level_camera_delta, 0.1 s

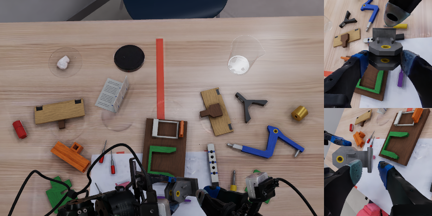R 81 672 65, -70 39 59, 66 67 34, 21. L 25 668 63, 82 49 29, 12 35 -93, 40. Camera 814, 0 94 33, 100 0 0

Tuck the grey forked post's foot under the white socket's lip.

R493503504499499500499 L500500500500500500490
